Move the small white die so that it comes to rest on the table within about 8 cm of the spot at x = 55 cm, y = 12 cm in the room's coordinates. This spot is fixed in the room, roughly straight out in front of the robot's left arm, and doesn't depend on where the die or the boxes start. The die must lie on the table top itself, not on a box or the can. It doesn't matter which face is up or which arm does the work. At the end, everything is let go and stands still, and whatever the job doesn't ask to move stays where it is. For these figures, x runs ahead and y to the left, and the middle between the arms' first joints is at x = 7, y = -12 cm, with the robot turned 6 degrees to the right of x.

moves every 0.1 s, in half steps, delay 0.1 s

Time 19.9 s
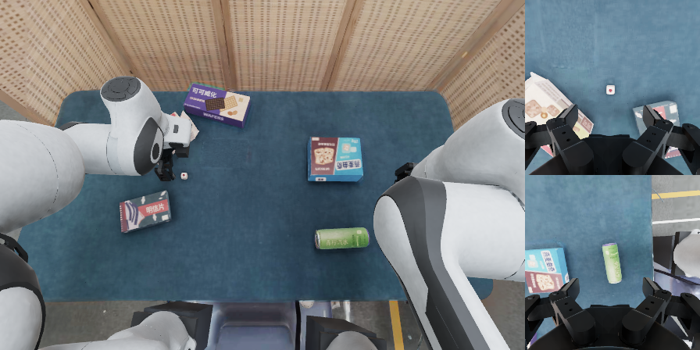C569 R566641283502600496489496401085e553554168 L437687333500600499499499400085e433550245

hold
hold
hold
hold
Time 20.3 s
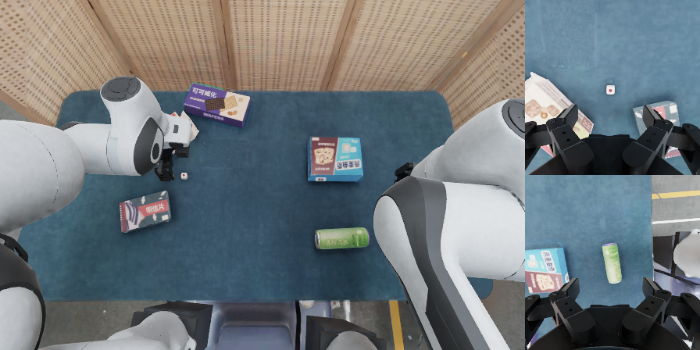C569 R566641283502600496489496401085e553554168 L437687333500600499499499400085e433550245

hold
hold
hold
hold
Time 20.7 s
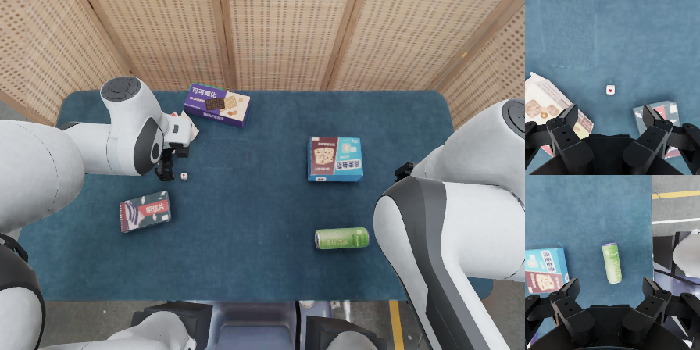C569 R566641283502600496489496401085e553554168 L437687333500600499499499400085e433550245

done
